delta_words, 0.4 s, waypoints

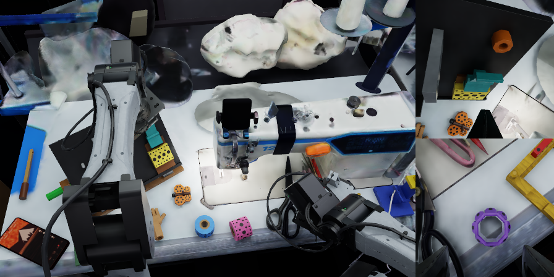R 261 760 316, 20 87 46, 88 4 -47, 59. L -146 625 489, 2 93 37, 71 -27 65, 0. Camera 820, 0 81 58, 100 0 0

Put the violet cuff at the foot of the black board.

R right 5 down 1 near 4 tipnear 2 tipright 2 close 1 L tipaway 0
